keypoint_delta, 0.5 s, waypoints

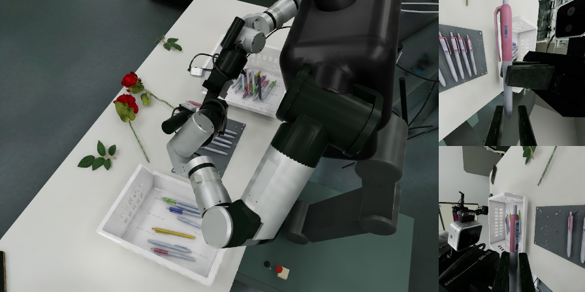R -37 772 664, -50 57 -65, 23 81 54, 10. L 9 766 629, 34 53 78, 20 -85 49, 18. Camera 1007, 0 84 55, 100 0 0

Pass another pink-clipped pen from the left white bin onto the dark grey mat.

R500501500503507506498491495 L495493491499504498500496502
